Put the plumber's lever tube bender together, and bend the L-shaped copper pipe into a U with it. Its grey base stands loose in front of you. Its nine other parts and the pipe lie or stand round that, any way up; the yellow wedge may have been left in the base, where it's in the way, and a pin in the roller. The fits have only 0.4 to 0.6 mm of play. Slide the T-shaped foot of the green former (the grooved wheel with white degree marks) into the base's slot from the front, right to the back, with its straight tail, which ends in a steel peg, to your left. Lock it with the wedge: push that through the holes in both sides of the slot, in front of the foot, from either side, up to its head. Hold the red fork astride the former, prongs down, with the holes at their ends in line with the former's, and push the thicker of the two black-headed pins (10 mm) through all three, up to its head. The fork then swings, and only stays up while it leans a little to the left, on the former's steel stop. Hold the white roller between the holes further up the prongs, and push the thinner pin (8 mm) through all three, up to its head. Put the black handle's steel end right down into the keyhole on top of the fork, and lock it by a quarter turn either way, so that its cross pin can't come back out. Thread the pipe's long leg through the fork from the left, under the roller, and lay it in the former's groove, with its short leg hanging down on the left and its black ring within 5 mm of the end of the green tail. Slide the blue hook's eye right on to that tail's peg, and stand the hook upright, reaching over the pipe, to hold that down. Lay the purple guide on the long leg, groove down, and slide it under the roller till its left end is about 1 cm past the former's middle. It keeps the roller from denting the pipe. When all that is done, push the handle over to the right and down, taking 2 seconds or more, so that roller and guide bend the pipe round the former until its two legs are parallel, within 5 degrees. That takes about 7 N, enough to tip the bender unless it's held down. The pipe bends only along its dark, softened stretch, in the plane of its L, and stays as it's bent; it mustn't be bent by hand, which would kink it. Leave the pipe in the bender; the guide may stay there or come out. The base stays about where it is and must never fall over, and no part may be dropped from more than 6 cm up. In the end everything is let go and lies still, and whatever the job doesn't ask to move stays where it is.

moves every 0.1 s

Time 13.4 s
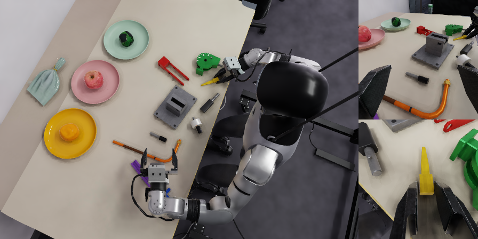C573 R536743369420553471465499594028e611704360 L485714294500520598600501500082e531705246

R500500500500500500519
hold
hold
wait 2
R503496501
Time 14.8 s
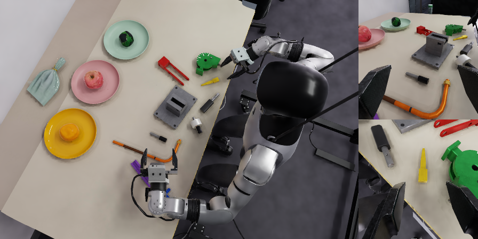C573 R543730371429564471458494590052e615692365 L485714294500520598600501500082e531705246

R497485501512492487500
R492492502512492486500
R488496503512493486500
R486501503511493486500
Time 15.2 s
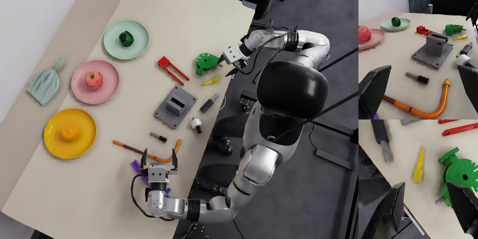C573 R540727372444579475446487583052e608685374 L485714294500520598600501500082e531705246

R487506502511493485500
R487508503511493484500
R489510504511494483500
R491512505511495482500
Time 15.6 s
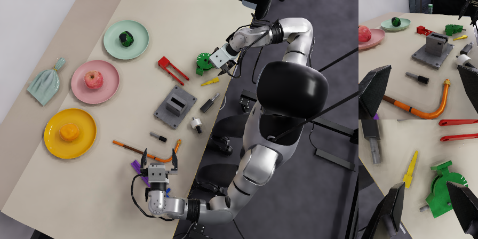C573 R533726372456588482435483574052e595680383 L485714294500520598600501500082e531705246

R494514505511495480500
R495513508513495480500
R494512510514495480500
R494509511515495481500
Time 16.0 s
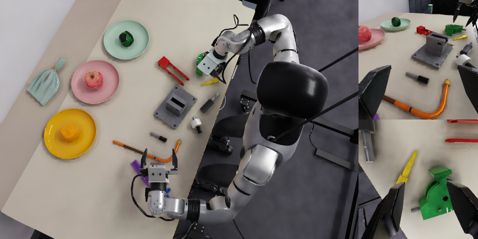C573 R527728371478597492424488564052e576679385 L485714294500520598600501500082e531705246

R493505512515495483500
R493502513515495484500
R492500512514495485500
R494499511511497490500
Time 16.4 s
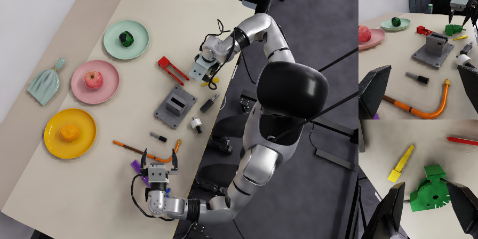C573 R524729373497600506416494555052e563675383 L485714294500520598600501500082e531705246

R494499510510498492500
R492497508509497493500
R488494508510496494500
R491494509507497496500
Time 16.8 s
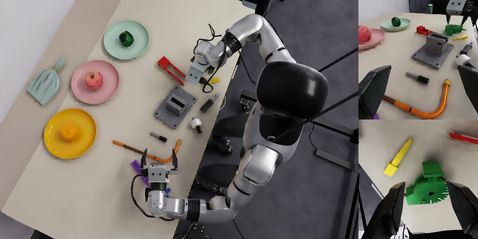C573 R523730374506599514414498551052e556674381 L485714294500520598600501500082e531705246

R491494508507497496500
R489494507508496495500
R489493505507497497500e485487490
R492494507504500500500e493489495
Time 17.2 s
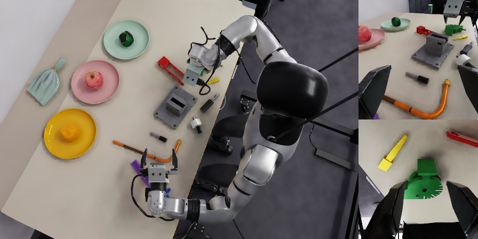C573 R521729375512597522411501546052e551671378 L485714294500520598600501500082e531705246

R496496505
R496497503
R495495503
R495495503
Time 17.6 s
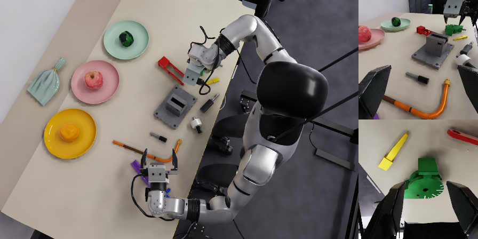C573 R522729375513597522411502546052e551670378 L485714294500520598600501500082e531705246

R495495503
R496497502
R498498501
hold
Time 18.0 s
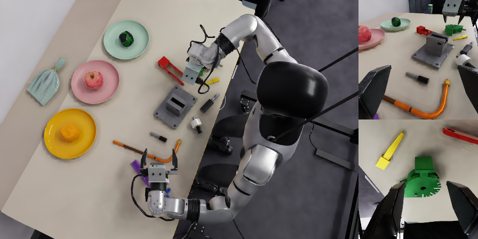C573 R521728376512597522412500547052e551670378 L485714294500520598600501500082e531705246

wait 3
R500508501
R501516502501499500500
R502523503
R500521502
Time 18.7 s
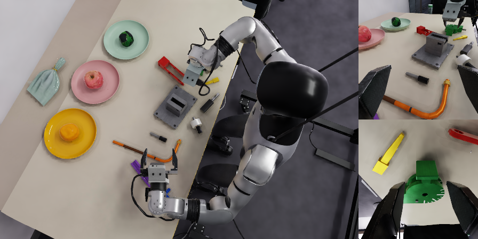C573 R522733376513597523412501547052e551673378 L485714294500520598600501500082e531705246

R499517503
R498513502
R498512502
R498510501
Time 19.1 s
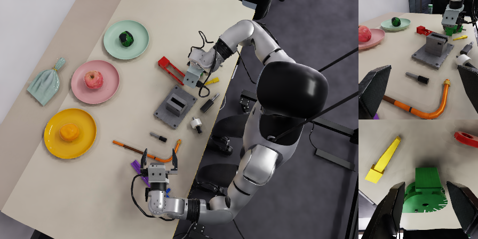C573 R522738377512597523412500547052e551676378 L485714294500520598600501500082e531705246

R499509501
R499507501
R499507501
R499508500
